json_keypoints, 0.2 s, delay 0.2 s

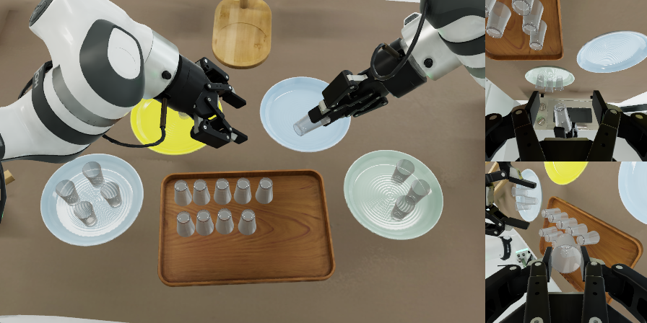R 440 -111 196, -20 70 -69, 33 -61 -72, 33. L 436 18 173, 5 -69 -73, 100 9 -1, 68. Camera -16 3 850, 49 1 -87, 6 -100 2
{"right": {"points": [463.5, -195.0, 278.3, 430.9, -94.5, 215.3, 448.5, -127.2, 176.8]}, "left": {"points": [429.6, 100.7, 260.1, 479.6, 22.1, 172.7, 392.3, 14.6, 173.4]}}

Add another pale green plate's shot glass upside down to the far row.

{"right": {"points": [490.5, -161.1, 253.9, 465.4, -54.9, 203.2, 470.2, -63.9, 185.8]}, "left": {"points": [447.6, 152.8, 258.0, 500.4, 56.9, 192.1, 412.8, 48.8, 192.5]}}
